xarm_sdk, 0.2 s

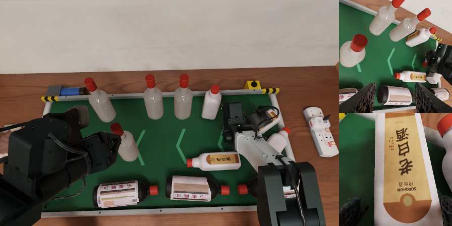R 421 -331 77, 41 -60 -69, -85 -53 -4, 80. L 261 104 378, 65 -37 -67, 5 -86 51, 43. Camera 78 -37 843, 48 1 -88, -1 -100 -2
right.set_servo_cartesian([421.1, -330.5, 77.2, -176.7, -46.6, -60.6])
right.set_gripper_position(717)
left.set_servo_cartesian([260.9, 104.3, 378.3, 142.6, -32.4, 25.5])
left.set_gripper_position(387)

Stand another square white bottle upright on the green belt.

right.set_servo_cartesian([415.8, -333.8, 65.7, -180.0, -46.0, -57.1])
right.set_gripper_position(710)
left.set_gripper_position(394)
